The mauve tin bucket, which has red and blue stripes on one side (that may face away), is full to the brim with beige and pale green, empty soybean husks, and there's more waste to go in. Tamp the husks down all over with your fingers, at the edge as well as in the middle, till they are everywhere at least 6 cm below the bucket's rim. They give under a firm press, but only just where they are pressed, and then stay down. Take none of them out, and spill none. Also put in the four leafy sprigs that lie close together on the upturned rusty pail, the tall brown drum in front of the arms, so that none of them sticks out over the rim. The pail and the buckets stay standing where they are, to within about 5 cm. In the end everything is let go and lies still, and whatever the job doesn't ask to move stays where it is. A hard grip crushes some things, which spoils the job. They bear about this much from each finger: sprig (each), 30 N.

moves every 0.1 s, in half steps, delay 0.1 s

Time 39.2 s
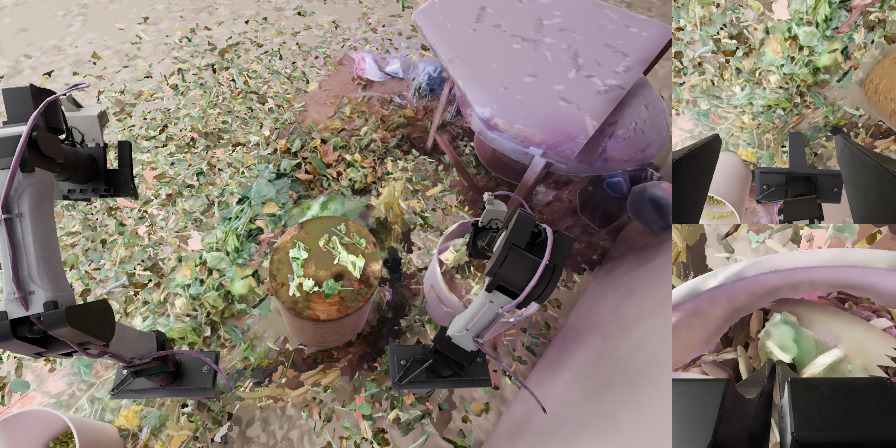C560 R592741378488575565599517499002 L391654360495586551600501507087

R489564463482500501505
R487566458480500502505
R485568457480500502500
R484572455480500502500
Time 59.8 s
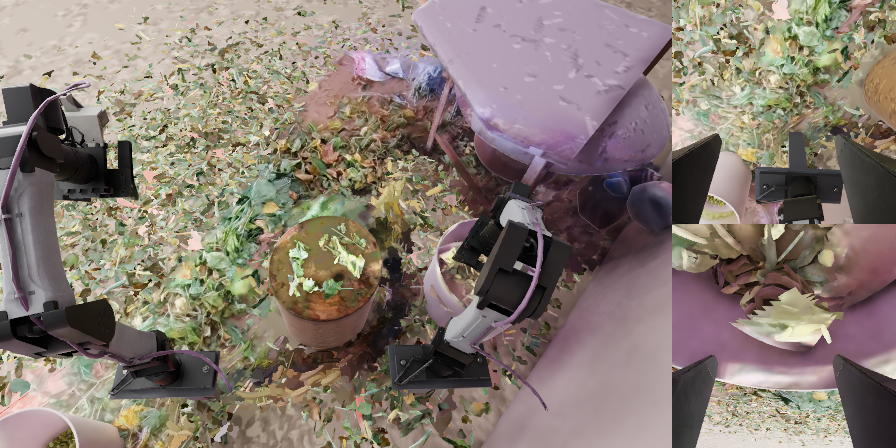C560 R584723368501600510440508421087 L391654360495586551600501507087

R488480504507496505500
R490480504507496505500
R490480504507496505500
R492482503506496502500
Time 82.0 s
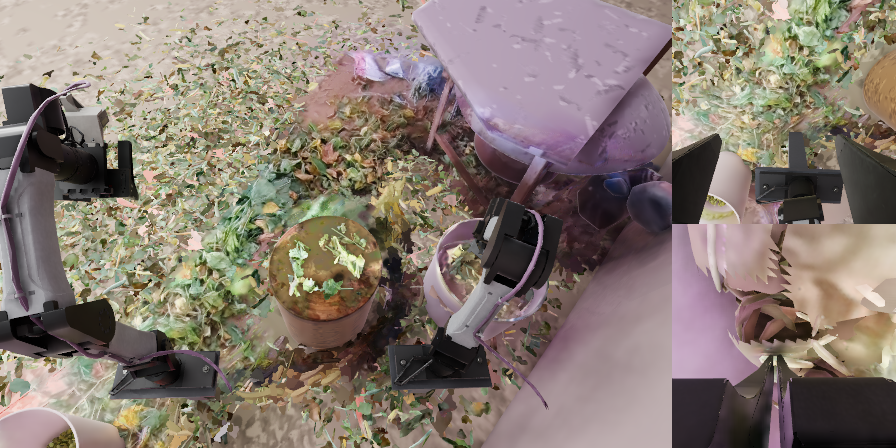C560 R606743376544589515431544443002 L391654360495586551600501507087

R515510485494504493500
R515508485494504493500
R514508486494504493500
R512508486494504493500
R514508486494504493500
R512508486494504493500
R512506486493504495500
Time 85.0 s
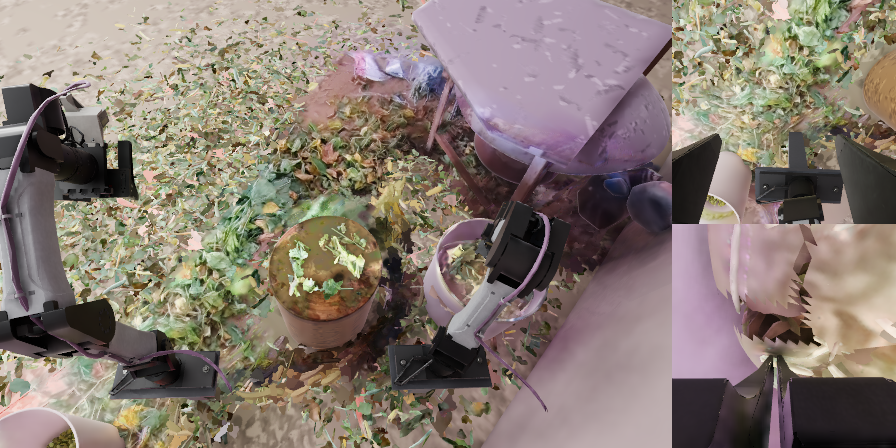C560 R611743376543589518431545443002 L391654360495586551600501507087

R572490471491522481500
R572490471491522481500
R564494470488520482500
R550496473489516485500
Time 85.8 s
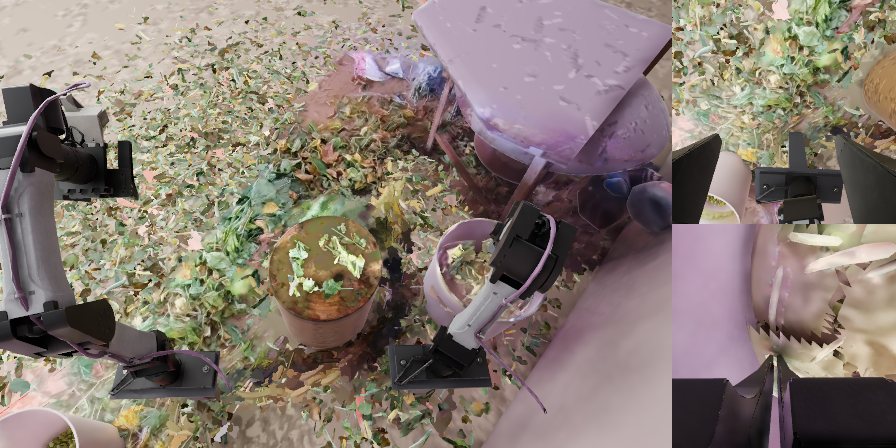C560 R620741375548586515429549449002 L391654360495586551600501507087

R535498482491512490500
R528500484491512490500
R525500487493510491500
R520498489494508493500
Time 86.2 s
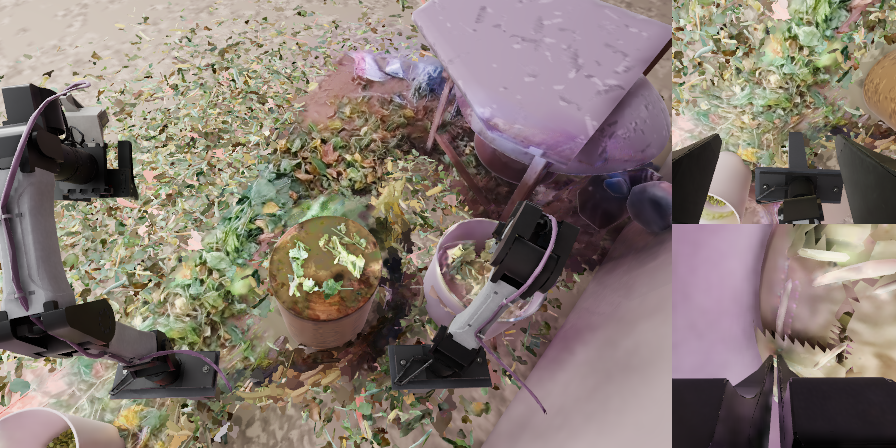C560 R622740374551585512429550450002 L391654360495586551600501507087

R517500490495508496500
R516500493497506497500
R511500494497504497500
R508500497
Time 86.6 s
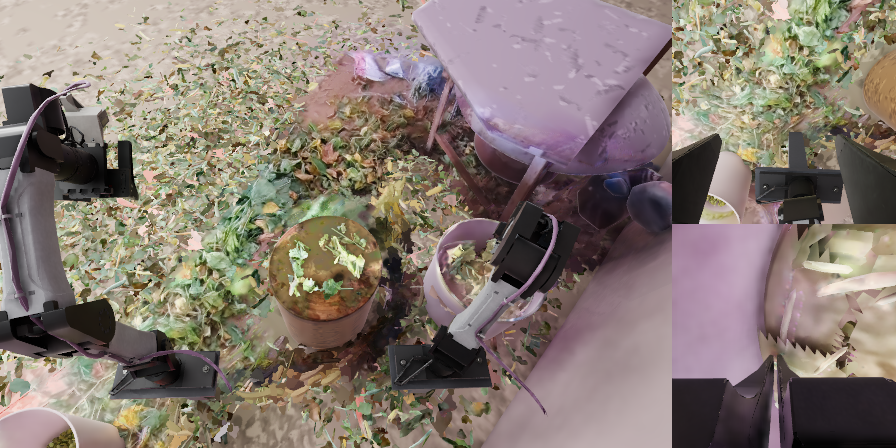C560 R624740373552584511429550451002 L391654360495586551600501507087

R505500498
hold
hold
hold
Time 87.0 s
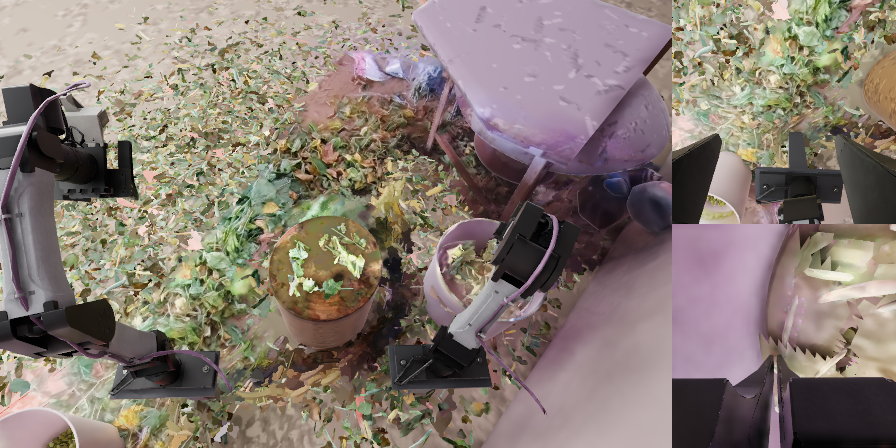C560 R625740373554584509429551451002 L391654360495586551600501507087

hold
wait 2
R492474503505492509500
R487450505507486516500
R477450514510486513500
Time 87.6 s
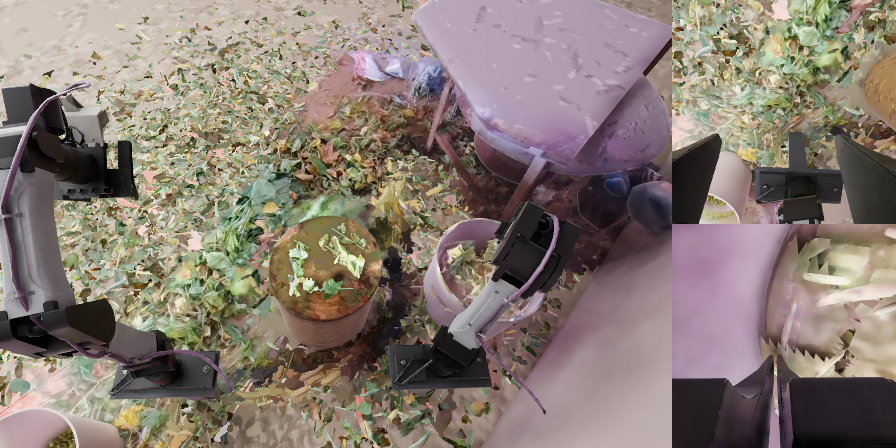C560 R624740369550587505426545450002 L391654360495586551600501507087

R477448540517484505500
R478450554520486499500
R480454548518488499500
R486462549518490499500
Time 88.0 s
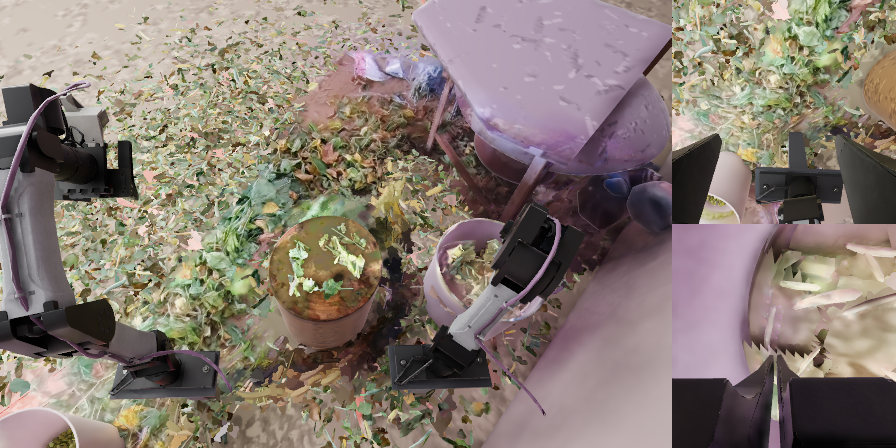C560 R622739368546589505426541448002 L391654360495586551600501507087

R492468546519492497500
R494472547519492497500
R494480547519492497500
R491480544516492498500
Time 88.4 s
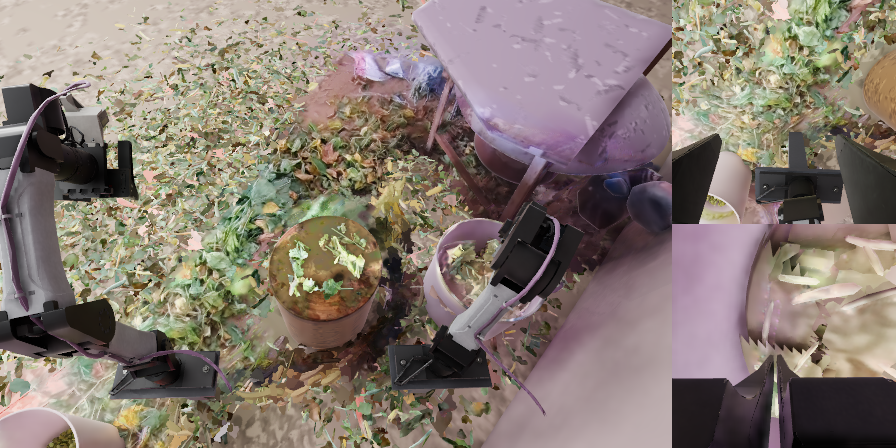C560 R622739369547588506426543448002 L391654360495586551600501507087

R488482538515492500500
R487484536513492501500
R487484536513492501500
R487484536513492501500
R487482536513492501500
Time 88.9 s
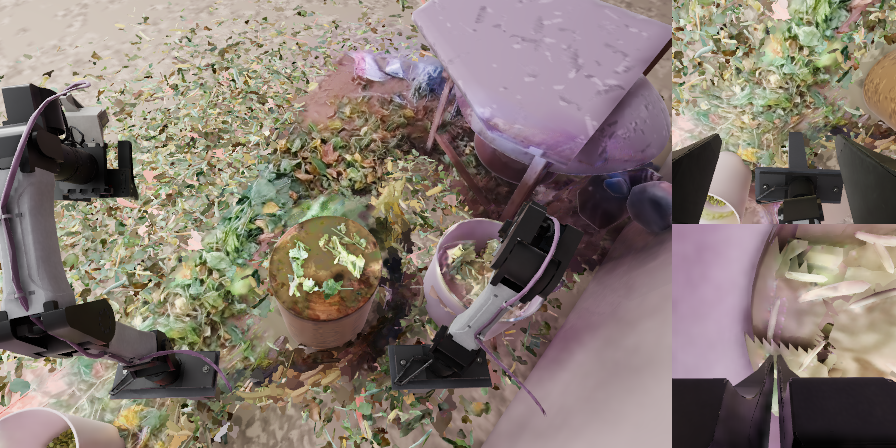C560 R622739370547588507427544448002 L391654360495586551600501507087

R491482531513494501500
R497484523511496500500
R499484517507498499500
R500486511
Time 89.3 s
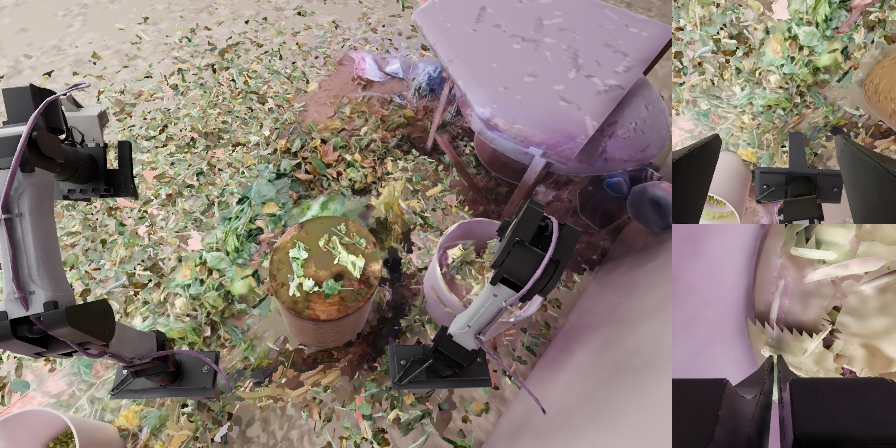C560 R620739373546588512427545447002 L391654360495586551600501507087

R503486508
R505488504
R504490502
R503494499
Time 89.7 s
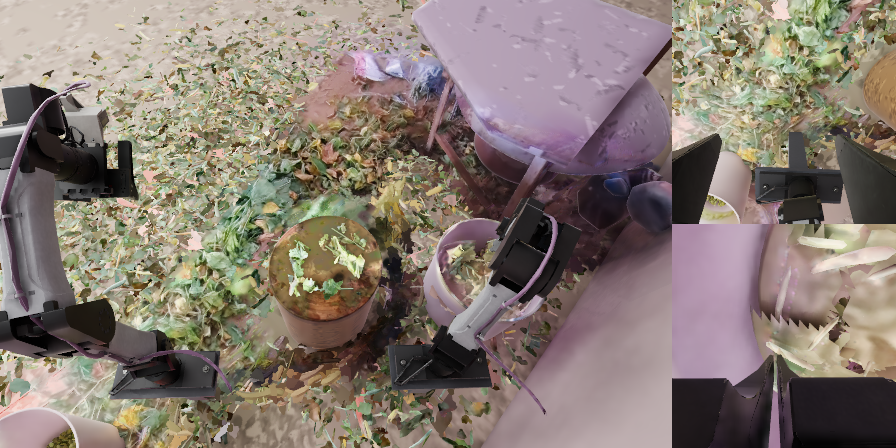C560 R620737374546588513428546448002 L391654360495586551600501507087

hold
hold
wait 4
R496508498494504498500
R492516499487510495500
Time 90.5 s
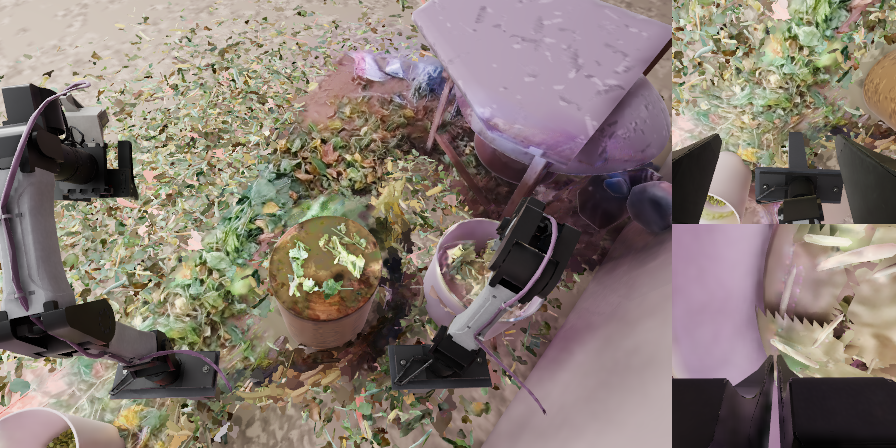C560 R620737374547587513428546448002 L391654360495586551600501507087

R488532493484508496500
R491548485485506500500
R485568463482502508500
R478572459481500509500
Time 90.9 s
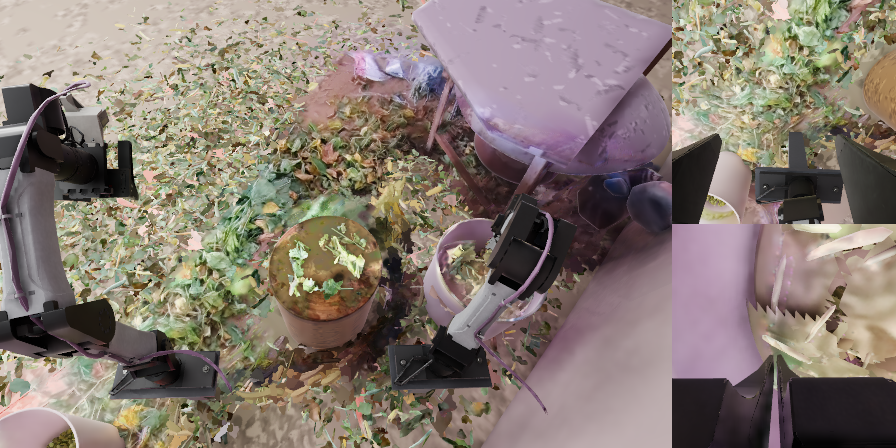C560 R618740374547588508427544448002 L391654360495586551600501507087

R479562461484498508500
R472568452480498511500
R468574448478498512500
R465578444477498514500
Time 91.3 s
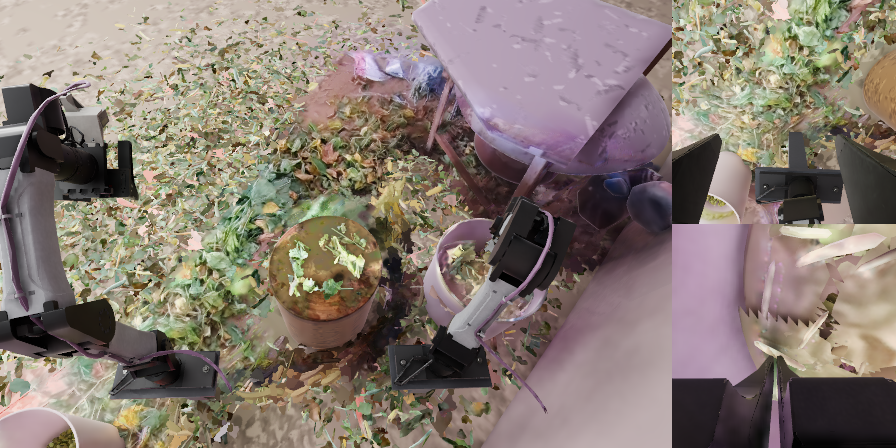C560 R618741374548588509427545448002 L391654360495586551600501507087

R462582441474496515500
R459584438473496517500
R458586435473496517500
R456590434473496517500
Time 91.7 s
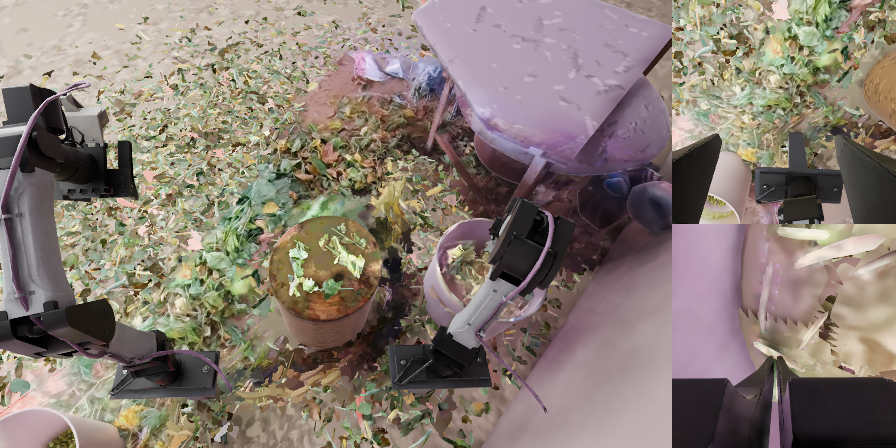C560 R618742374548587509427545448002 L391654360495586551600501507087

R456596434473496517500
R456600434471496518500
R456598434471496518500
R455594432471496518500
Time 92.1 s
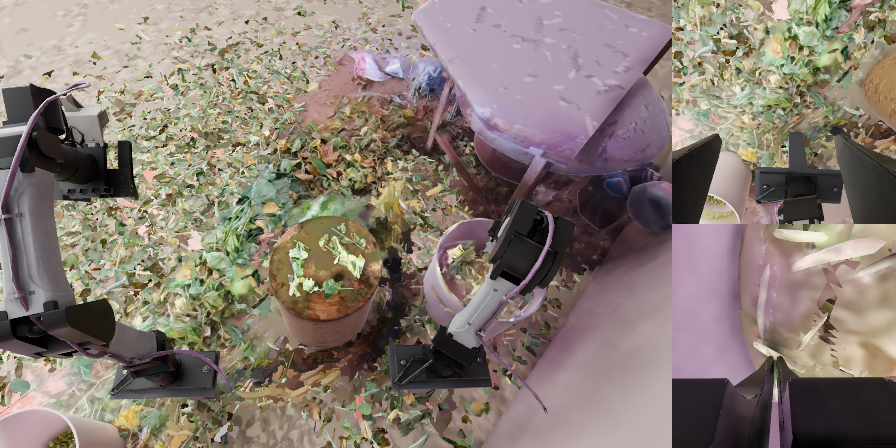C560 R619743375548587510428546449002 L391654360495586551600501507087

R455590432471496518500
R455590432471496518500
R455588432471496518500
R455588432471496518500
R455588432471496518500
R455588432471496518500
R455588432471496518500
R450592427467496521500
R445596423467494523500
R443598422467494523500
R441600422467494523500
R439604416464494524500
R440602419466494525500
R437604416464494524500
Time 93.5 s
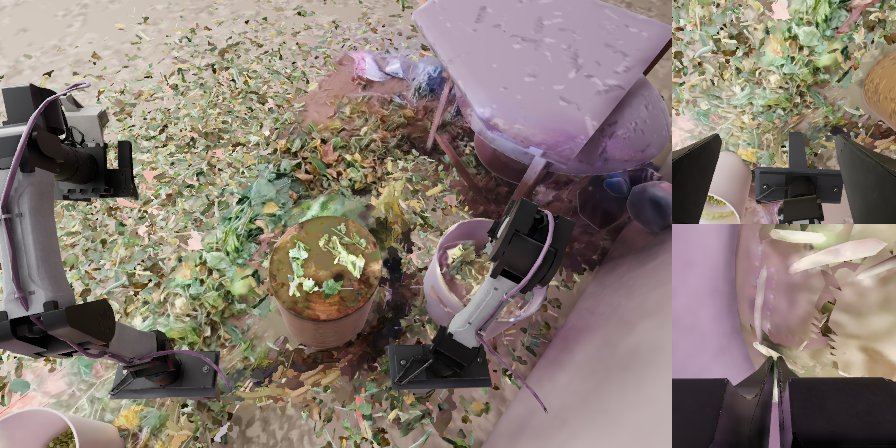C560 R619744375548587510428546449002 L391654360495586551600501507087

R437602416464494524500
R437602416463492526500
R437602416463492526500
R437602416465492527500
R437600418466492525500
R437600418466492525500
R437600416463492526500
R437600416463492526500
R437600416465492527500
R437600416465492527500
R437600418465492527500
R437600416463492526500
R437600416463492526500
R437600416466492525500
R437600416465492527500
R437600416463492526500
R437600416463492526500
R437600416463492526500
R437600416463492526500
R437600416463492526500
R437600416463492526500
R436600415463492526500
R436600415463492526500
R500500500500500500500
hold
R494508493
R492514488494500504500
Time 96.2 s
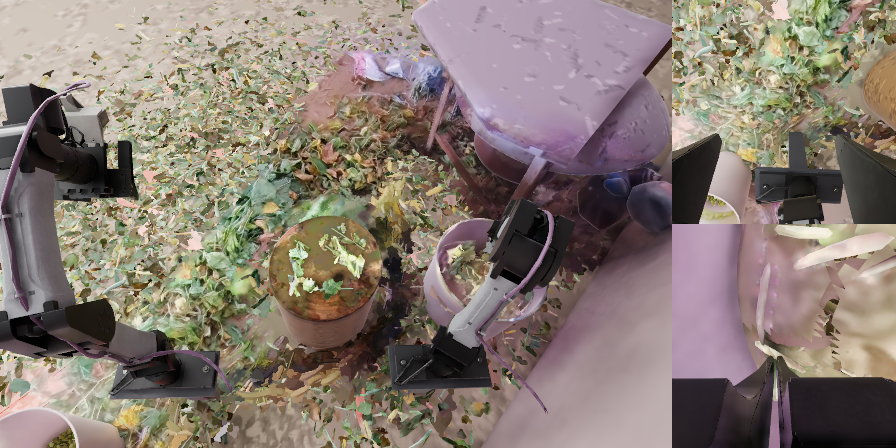C560 R619743375549587511428547449002 L391654360495586551600501507087

R492516488494500504500
R494516489494500504500
R493516491494498504500
R494494489495494507500
R494474489496490509500
R462452493497484512500
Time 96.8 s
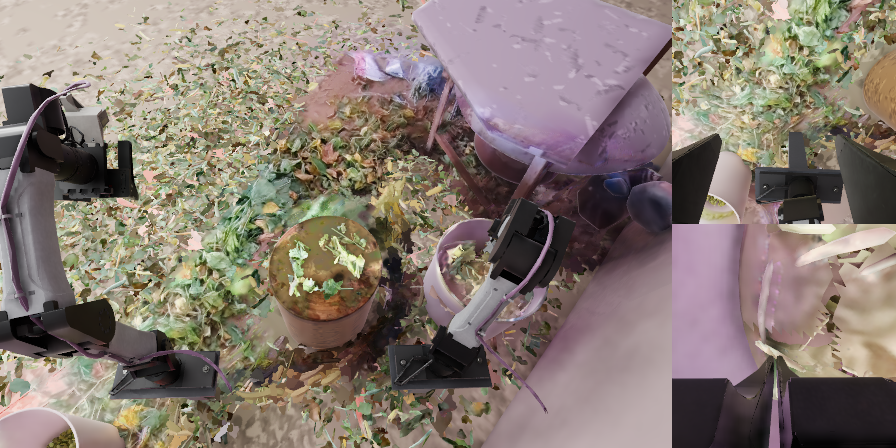C560 R618742374546588509427544447002 L391654360495586551600501507087

R440432503504482510500
R427438515510482506500
R417464518510484506500
R418496501503488508500
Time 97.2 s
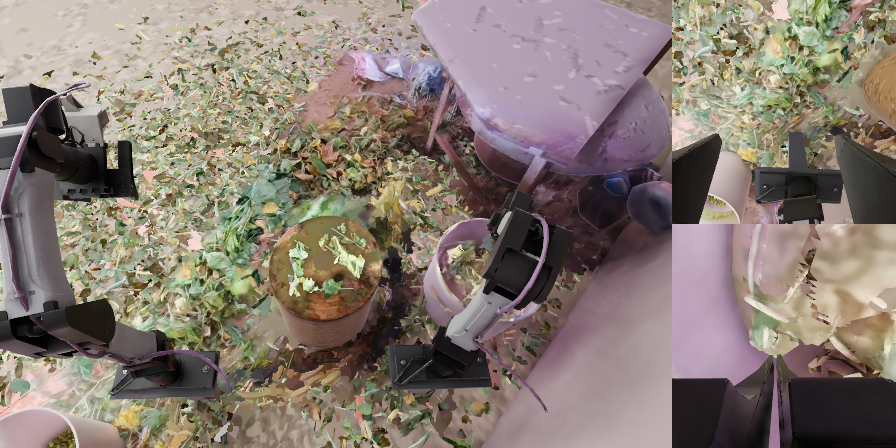C560 R608733375542590515431542441002 L391654360495586551600501507087

R431508489501494509500
R447510493501496507500
R458512496503496508500
R463516495503496508500
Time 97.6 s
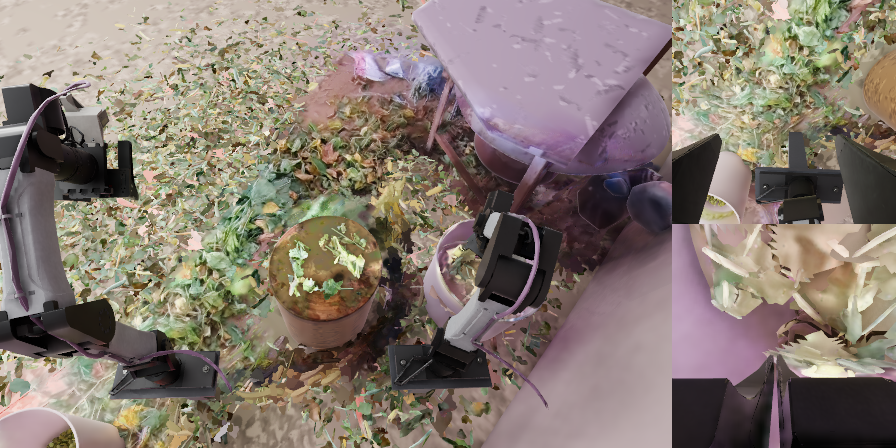C560 R598735374538591515432538438002 L391654360495586551600501507087

R467516495503496508500
R474510500504496506500
R482512501504494506500
R488516502504494506500
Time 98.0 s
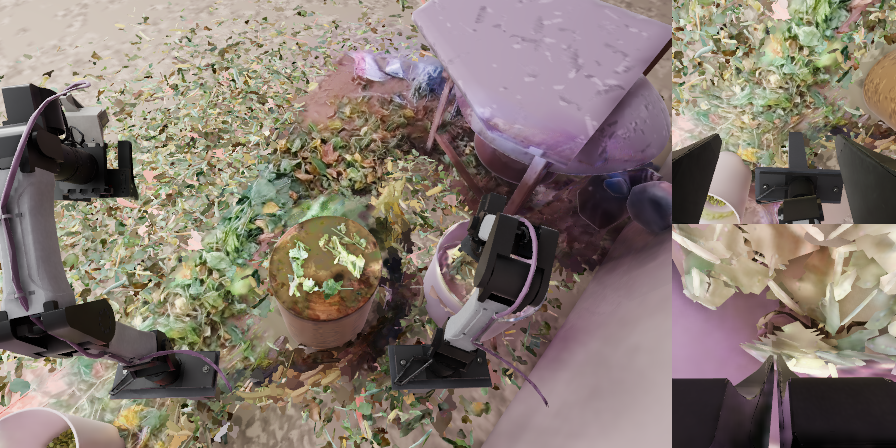C560 R595736374535592516432537437002 L391654360495586551600501507087

R490522498502492505500
R490528492500490506500
R489530489495490507500
R491526485495492507500
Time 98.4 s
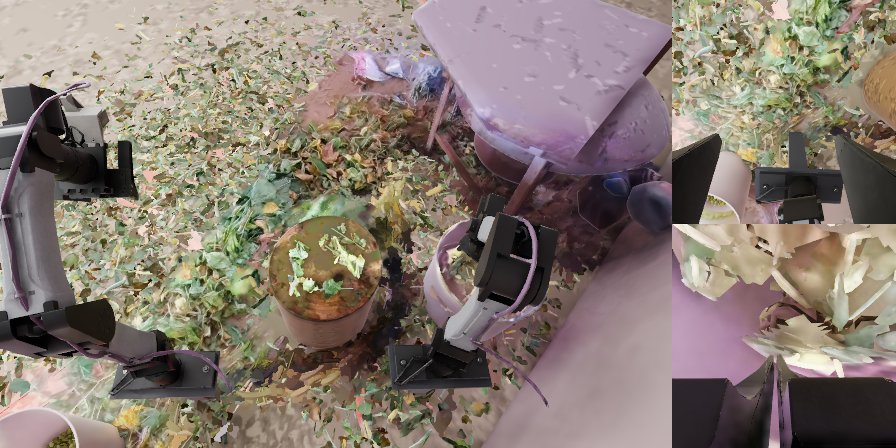C560 R594737375533592520433537436002 L391654360495586551600501507087

R495520487496496505500
R496516488
R498516488
R498516488
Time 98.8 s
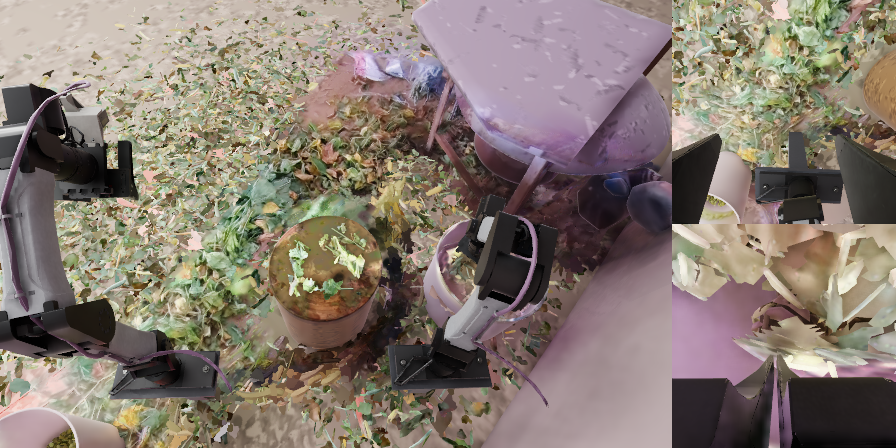C560 R593738375532593520433536435002 L391654360495586551600501507087

R498514490
R499508493
hold
hold
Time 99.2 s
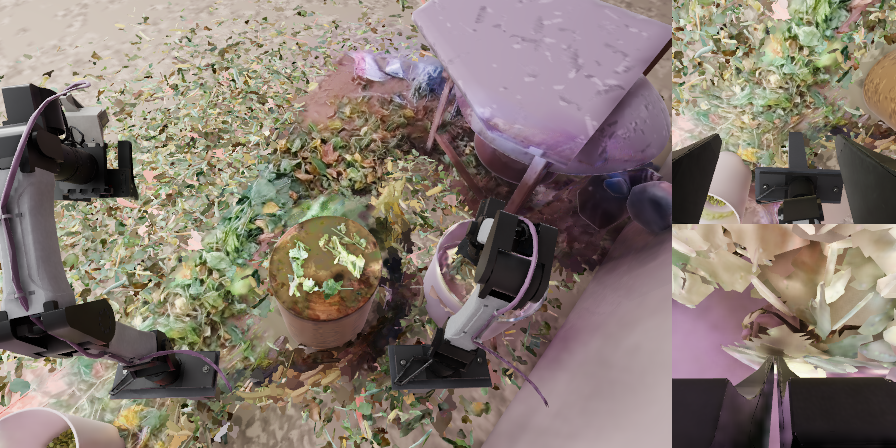C560 R593740374530593519434535434002 L391654360495586551600501507087

hold
hold
R493524484495500502500
R491542470490498502500
R488542467488498504500
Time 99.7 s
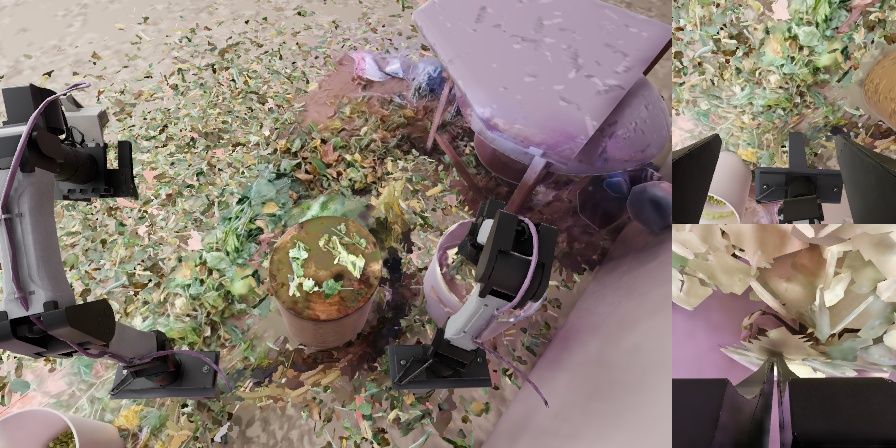C560 R593741374531593520434536434002 L391654360495586551600501507087

R487550458482498506500
R486558451477496508500
R485562446475496507500
R484566444473496508500
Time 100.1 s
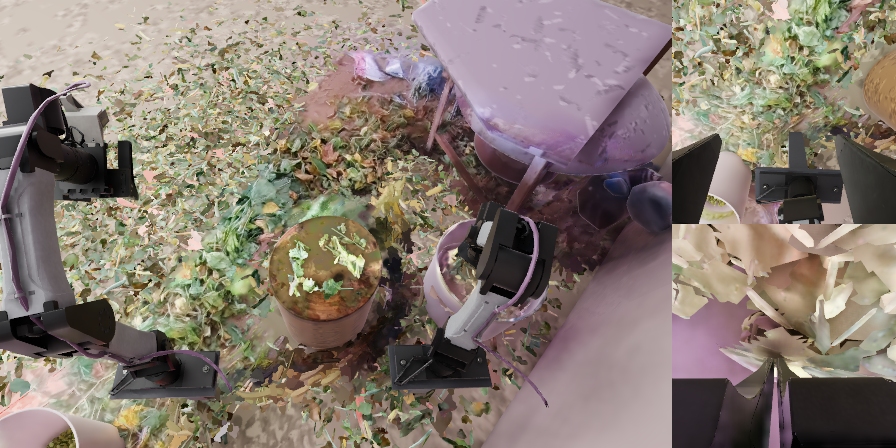C560 R594743374530593520434536434002 L391654360495586551600501507087

R483568441473496508500
R483566441473496508500
R484564439471496507500
R483564437471496507500
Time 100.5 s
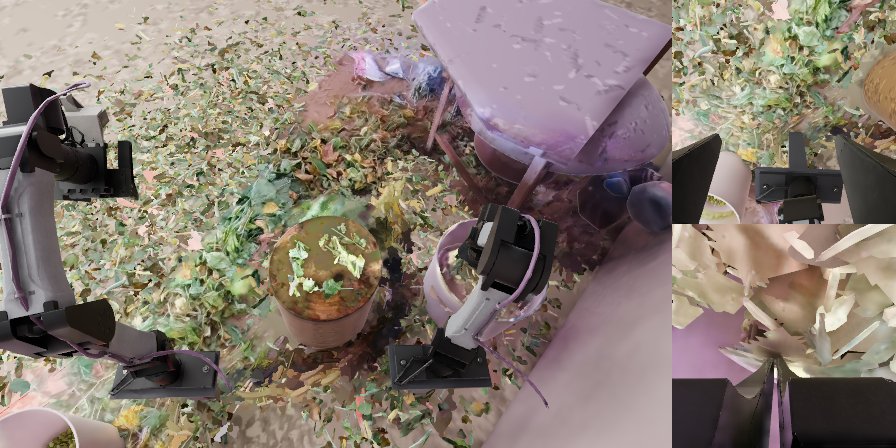C560 R594745374530593520434535434002 L391654360495586551600501507087

R483566437471496507500
R482570434469496507500
R480568433469496507500
R477566434469496507500
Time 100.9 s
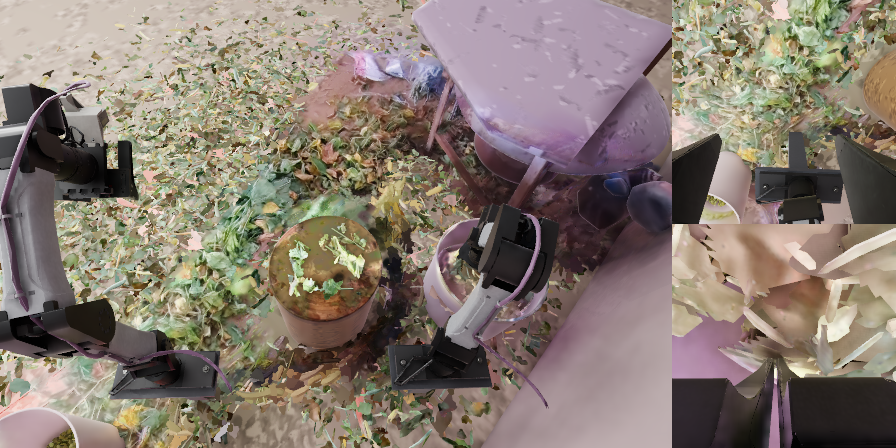C560 R595746374530593520433535434002 L391654360495586551600501507087

R475564434469494507500
R475564434469494507500
R475564434469494507500
R475564434469496507500
R475564434469496507500
R475564434469496507500
R474562433469496507500
R484536461484498502500
R493508491499500497500
R493470491499502497500
R494438489
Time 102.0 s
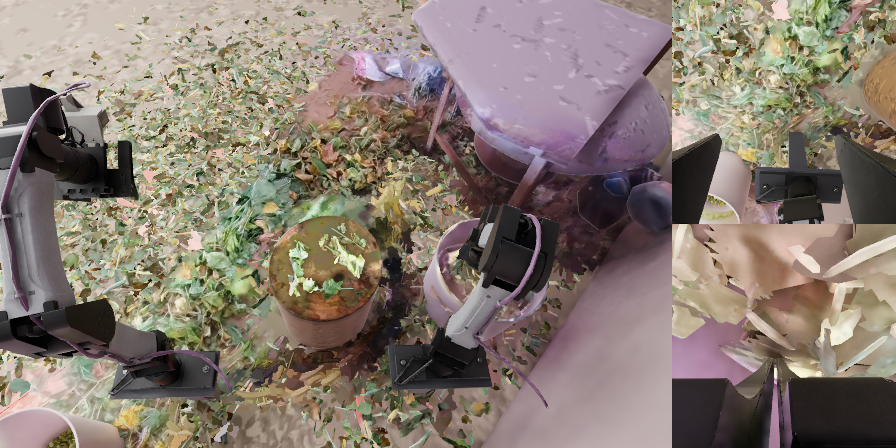C560 R595745374530593521434536434002 L391654360495586551600501507087

R497398492
R511358522508502492500
R538334550506494485540
R553336554492488482540
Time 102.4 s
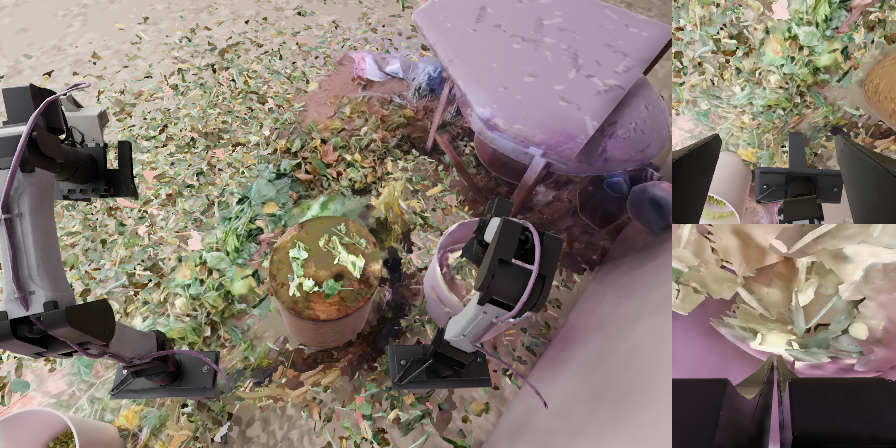C560 R593730370526596512433527431020 L391654360495586551600501507087

R546358534481482479524
R539380510475480477500
R528402484468480478500
R526406478466478477500
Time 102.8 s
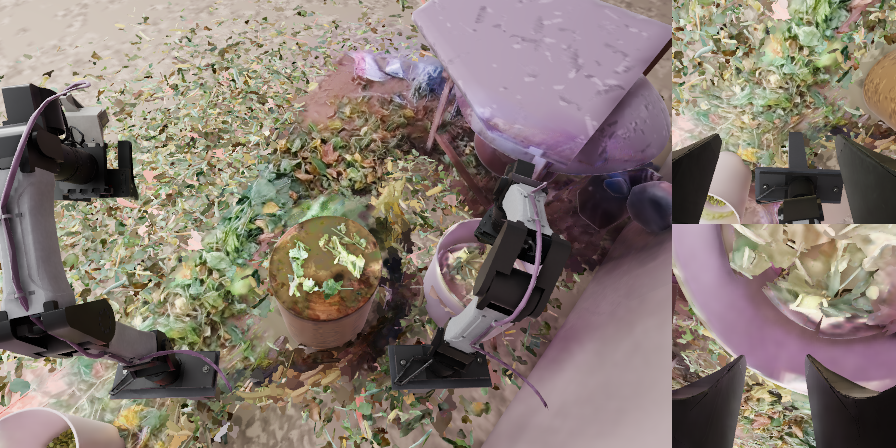C560 R598710370530595500440519422044 L391654360495586551600501507087

R526408474466476477500
R524412469467476475500
R518430466472478478500
R513448469480482481500
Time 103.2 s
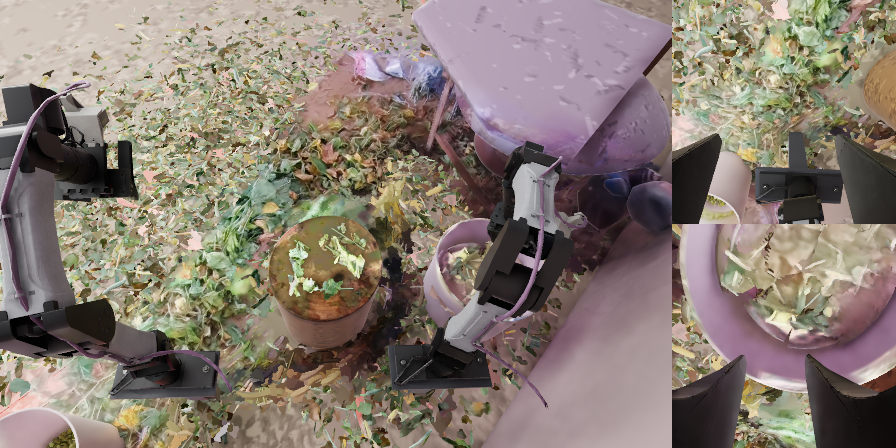C560 R600699364537592485450506414044 L391654360495586551600501507087

R510460472487486484500
R507460477491490485500
R504458480495492487500
R502456484499492487500
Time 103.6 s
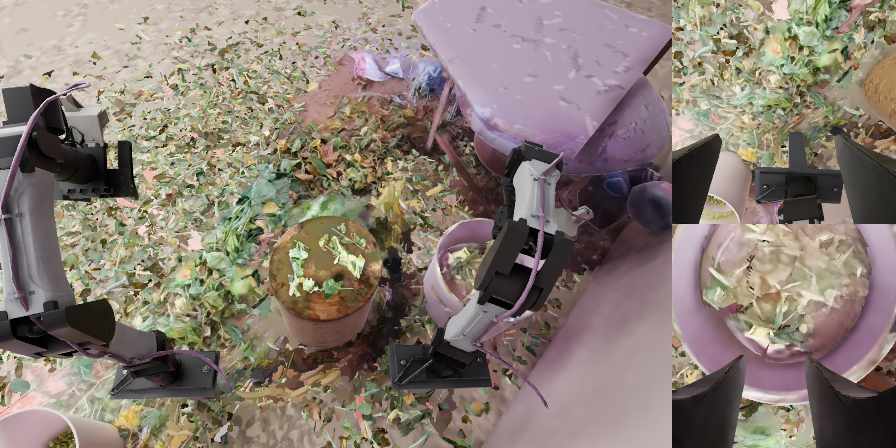C560 R601697358539589478454499411044 L391654360495586551600501507087

R503456488501492487500
R503456488501492487500
R502460486498494488500
R503460488501494487500
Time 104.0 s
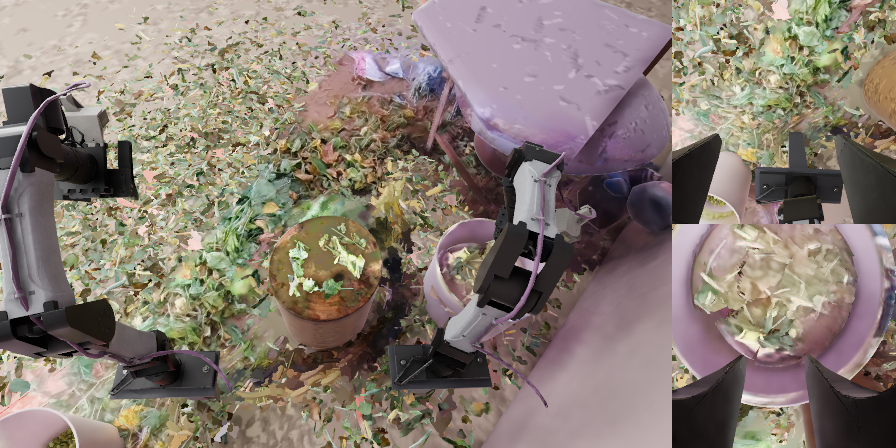C560 R600696356541588476456497410044 L391654360495586551600501507087

R502464494503494488500
R503466499505496489500
R503468499504496491500
R503470499504496491500
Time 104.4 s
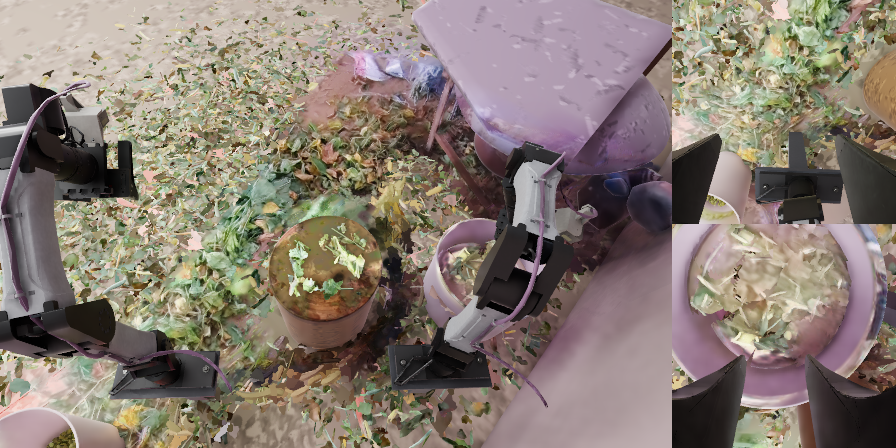C560 R600695355542588476456496410044 L391654360495586551600501507087

R502470501505496489500
R503472503506498492500
R504482502505498493500
R504492502
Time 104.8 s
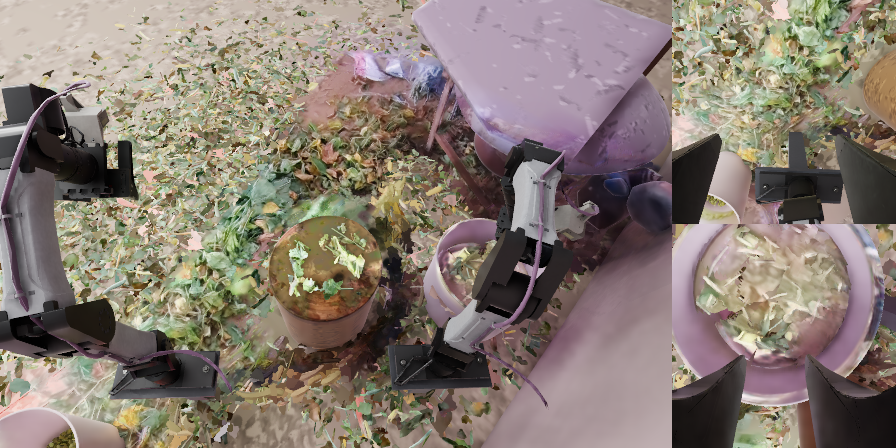C560 R601691355545586479458500409044 L391654360495586551600501507087

hold
hold
hold
hold
R514522519508506501463
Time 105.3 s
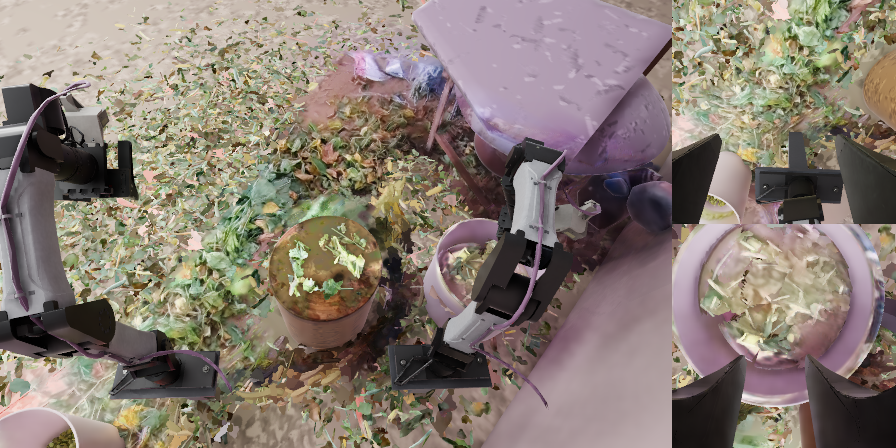C560 R601691355546586479458500409044 L391654360495586551600501507087

R528540537517514501463
R537558546521518502481
R524558521508516508500
R520572515508520512500
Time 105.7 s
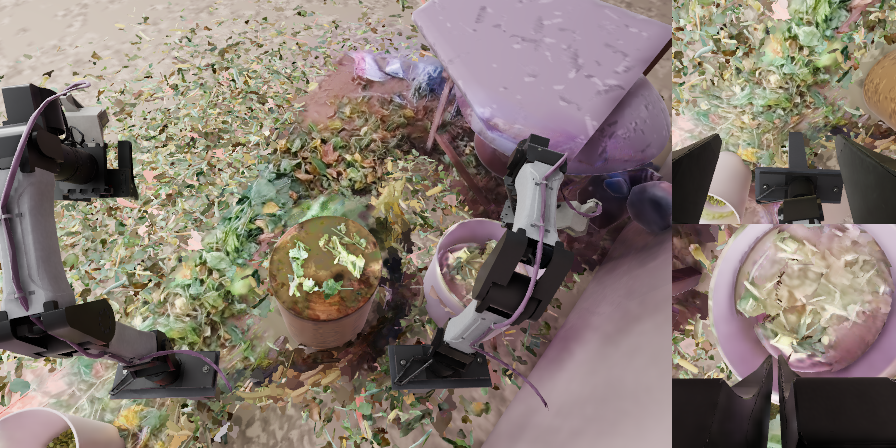C560 R606694363549586488455513412004 L391654360495586551600501507087

R523580523515522511500
R529588525519524512500
R524598521518526514500
R522600520521526513500
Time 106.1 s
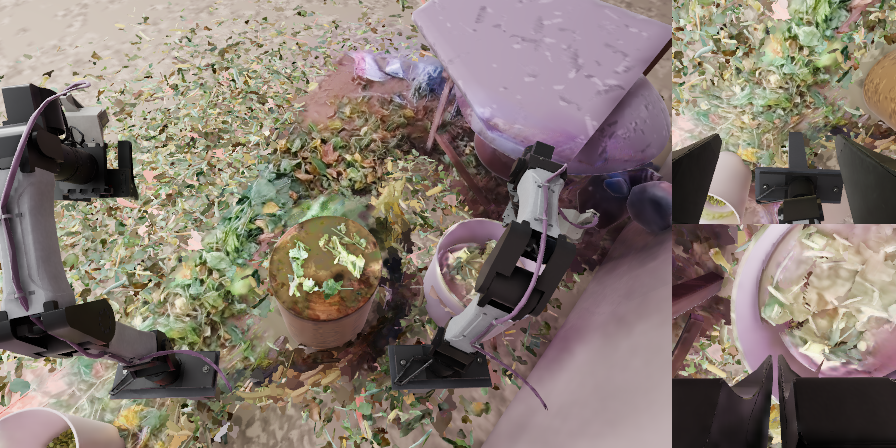C560 R612702369549587495447525419004 L391654360495586551600501507087

R518602518521526513500
R512606512520526515500
R510610506522526515500
R506608500520526515500
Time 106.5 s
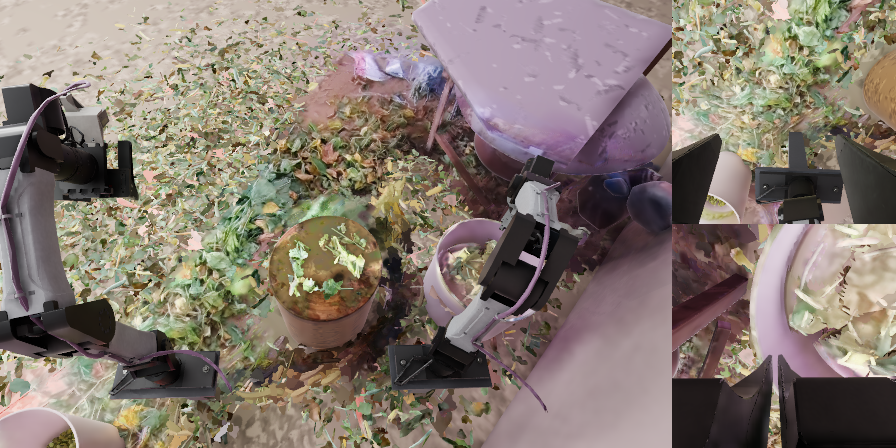C560 R617715375549587505439538430004 L391654360495586551600501507087

R500606494520524515500
R497598492518524514500
R495590487515522515500
R493580484513520516500
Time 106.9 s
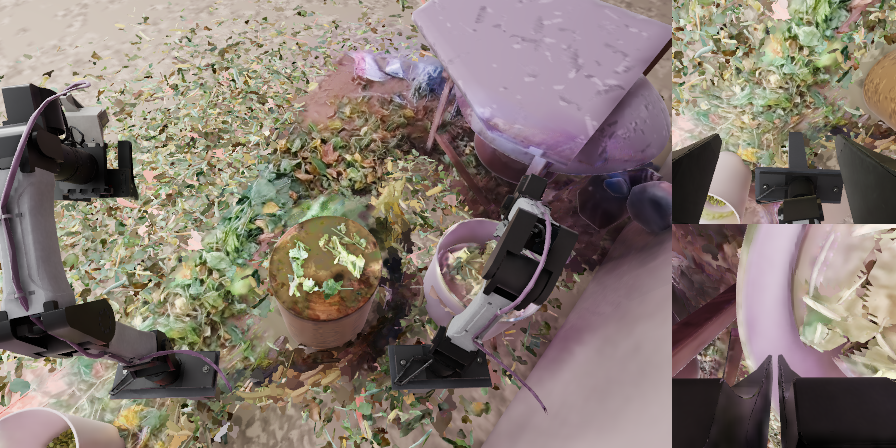C560 R619726378549586511433546442004 L391654360495586551600501507087

R492564482507514514500
R492558482501510513500
R492554484499506513500
R492554484497506512500
